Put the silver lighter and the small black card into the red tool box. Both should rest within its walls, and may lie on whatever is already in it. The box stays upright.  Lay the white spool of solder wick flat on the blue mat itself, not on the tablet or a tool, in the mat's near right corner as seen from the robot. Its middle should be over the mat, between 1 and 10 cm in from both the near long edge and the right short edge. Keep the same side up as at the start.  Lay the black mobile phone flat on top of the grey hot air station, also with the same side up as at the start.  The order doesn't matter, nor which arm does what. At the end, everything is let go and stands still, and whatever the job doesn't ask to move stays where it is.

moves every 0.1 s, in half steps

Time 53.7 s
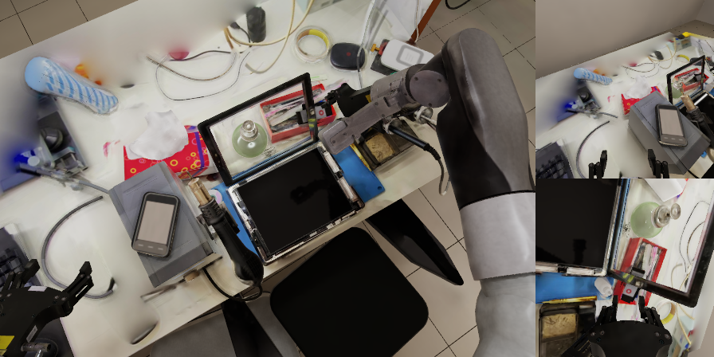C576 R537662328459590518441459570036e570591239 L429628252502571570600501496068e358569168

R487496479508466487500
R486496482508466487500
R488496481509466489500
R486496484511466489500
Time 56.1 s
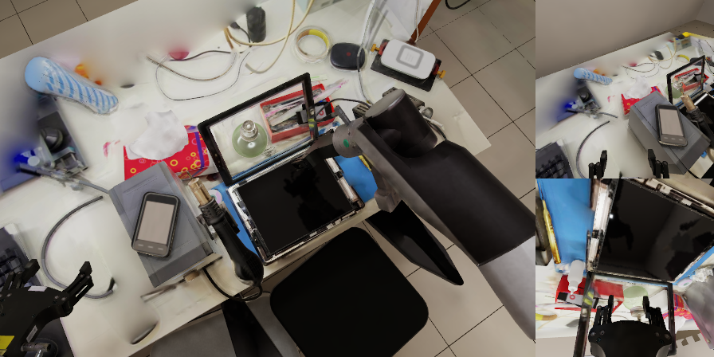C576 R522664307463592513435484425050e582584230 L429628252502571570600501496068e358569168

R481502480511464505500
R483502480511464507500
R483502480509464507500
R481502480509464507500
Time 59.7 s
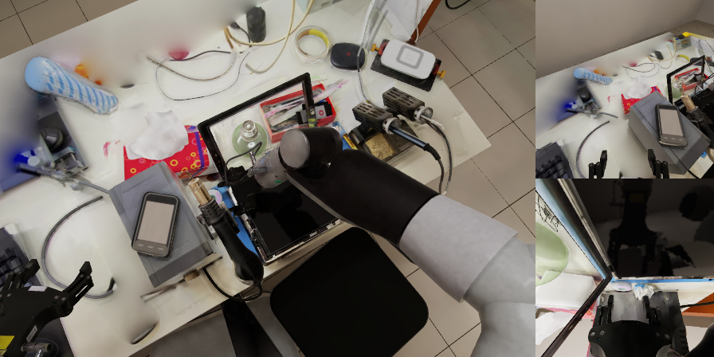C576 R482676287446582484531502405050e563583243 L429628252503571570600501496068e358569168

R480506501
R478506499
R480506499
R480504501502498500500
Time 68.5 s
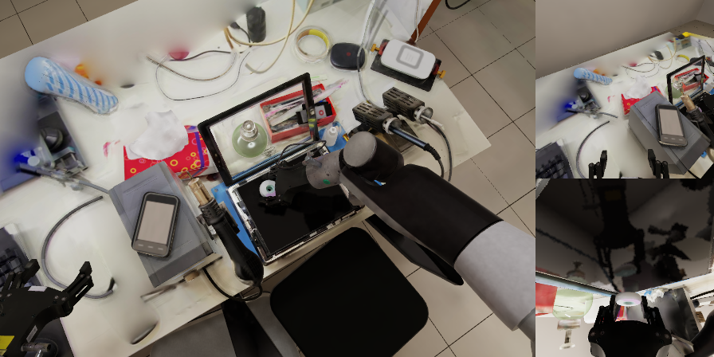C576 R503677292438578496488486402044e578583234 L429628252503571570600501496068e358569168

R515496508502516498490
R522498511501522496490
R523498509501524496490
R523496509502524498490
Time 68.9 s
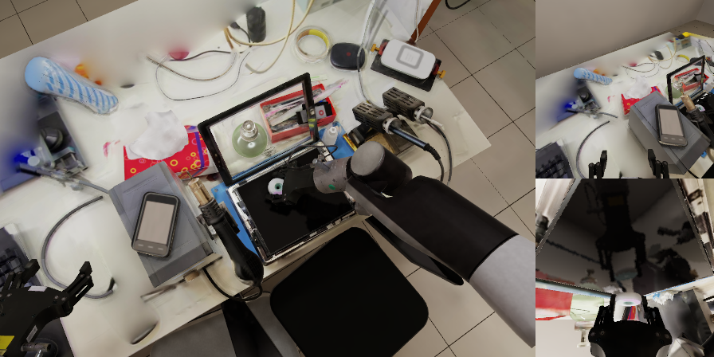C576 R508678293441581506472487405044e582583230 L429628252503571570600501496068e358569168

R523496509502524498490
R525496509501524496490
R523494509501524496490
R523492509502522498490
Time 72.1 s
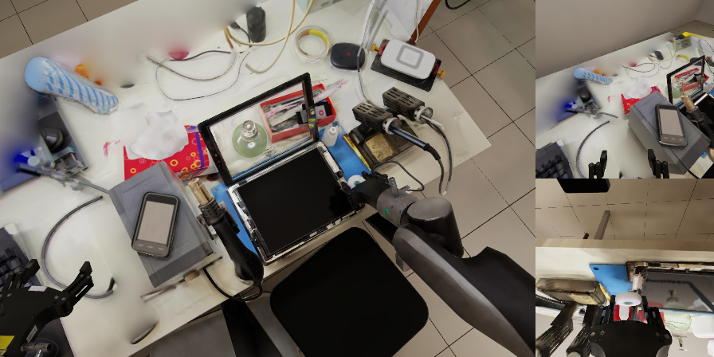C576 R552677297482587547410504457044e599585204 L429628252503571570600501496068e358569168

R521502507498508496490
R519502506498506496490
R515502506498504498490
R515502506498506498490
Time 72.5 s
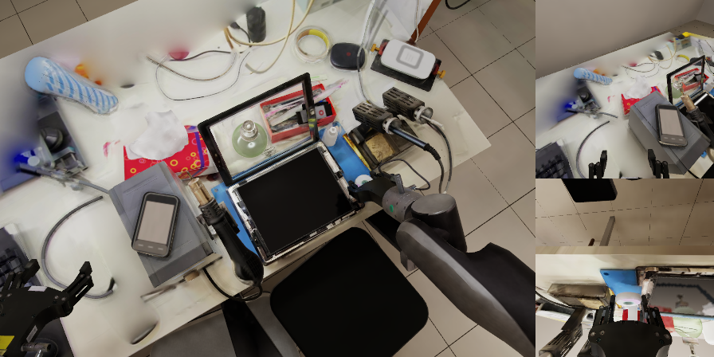C576 R556678297486588545408506461044e599585205 L429628252503571570600501496068e358569168

R513502506500504498490
R513500504500504498490
R511500505500504498490
R509500505500504498490
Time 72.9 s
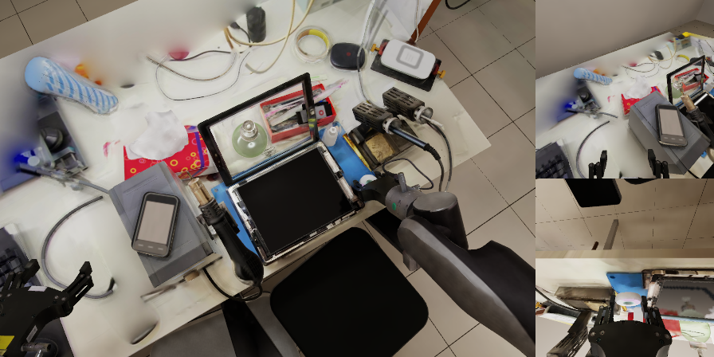C576 R559679298489589545407507464044e599585206 L429628252503571570600501496068e358569168

R504502503
R502506504498500498490
R500506504
R499504504
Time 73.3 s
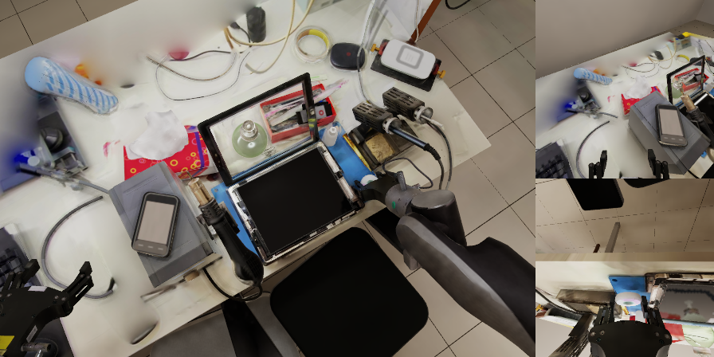C576 R560681298491590543407508464044e598585207 L429628252503571570600501496068e358569168

R499506504500502500490
R499506504
R499504504
R500504504498502500490
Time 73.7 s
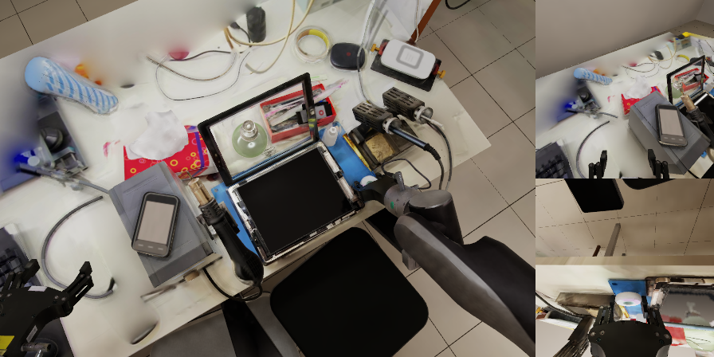C576 R560682298492590543407508465044e598585208 L429628252503571570600501496068e358569168

R501504506
R501506506
R500506504
R499504504500500500490
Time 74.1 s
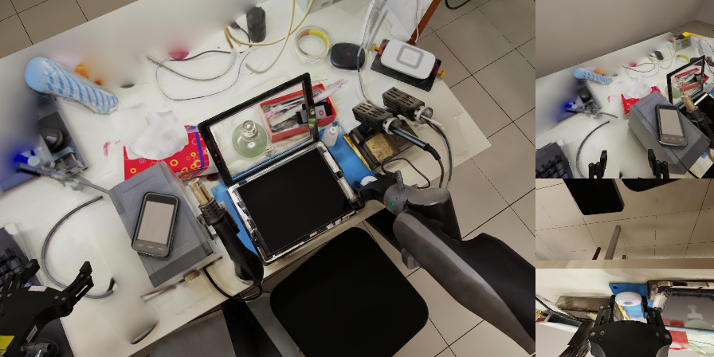C576 R561684298492590542407508465044e597585209 L429628252503571570600501496068e358569168

R499500504
R497498504
R499498504500502500514
R499498504500502500509
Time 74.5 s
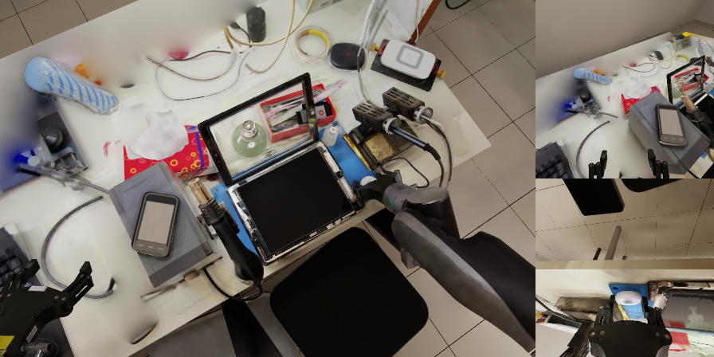C576 R561684298493591542406508466049e597585210 L429628252503571570600501496068e358569168

R498496502500500500506
R498496502
R498498502
R498498502
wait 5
R492470499506502501500
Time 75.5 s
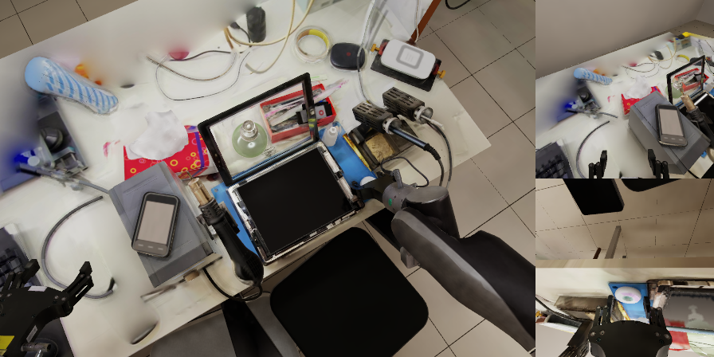C576 R560683298493590542406509466053e597585209 L429628252503571570600501496068e358569168

R484442498510504503500
R469434496510506503500
R459440495508508499500
R457448495504506500500
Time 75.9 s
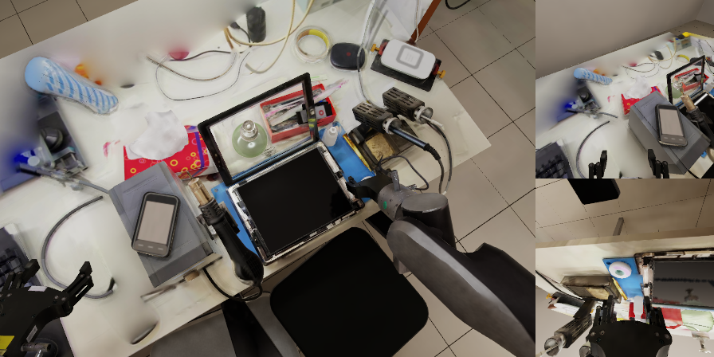C576 R555671298496588548405510472053e599584205 L429628252503571570600501496068e358569168

R461454497500504498500
R478472499
R488490501
hold
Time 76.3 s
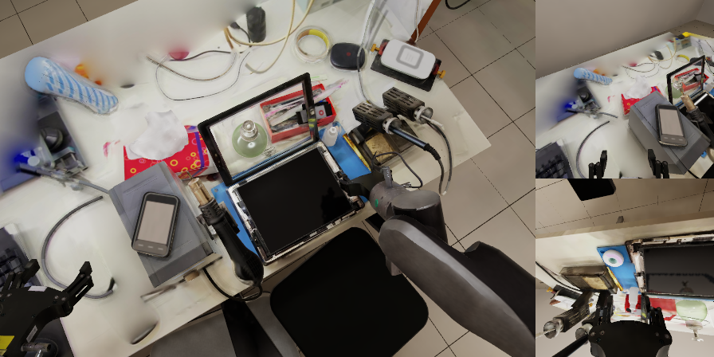C576 R551666297497588548404511473053e598584206 L429628252503571570600501496068e358569168

hold
hold
hold
hold
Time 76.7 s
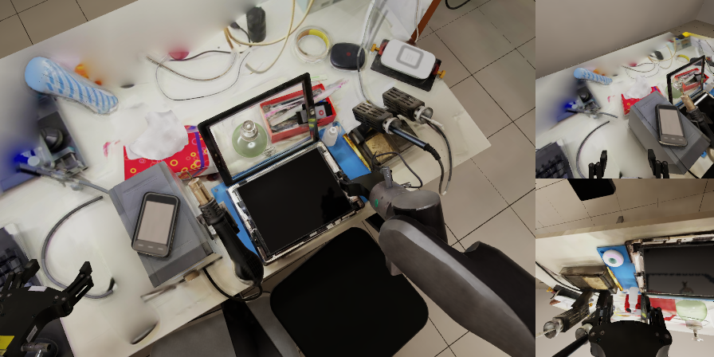C576 R551666297497588548404511473053e598584206 L429628252503571570600501496068e358569168

hold
hold
hold
hold
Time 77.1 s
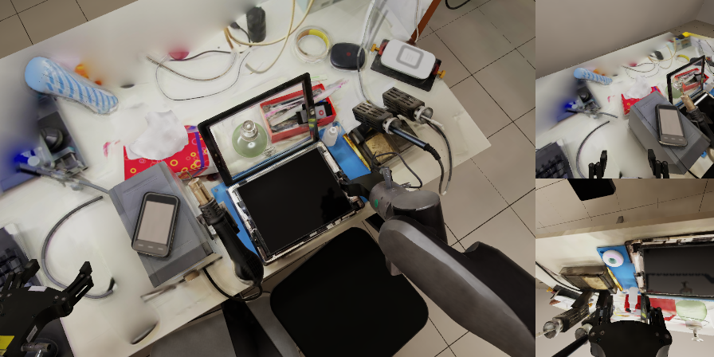C576 R551666297497588548404511473053e598584206 L429628252503571570600501496068e358569168

hold
hold
hold
hold
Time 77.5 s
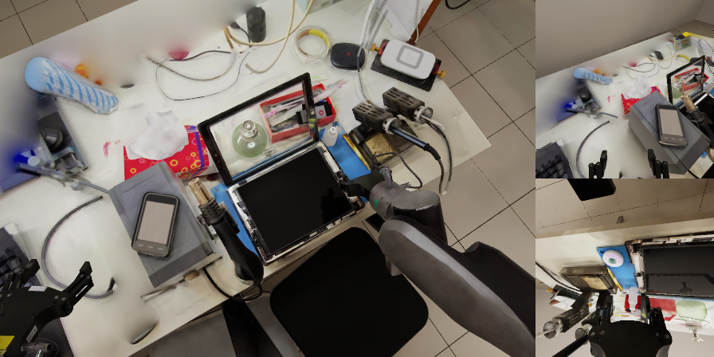C576 R551666297497588547404511473053e598584206 L429628252503571570600501496068e358569168

done
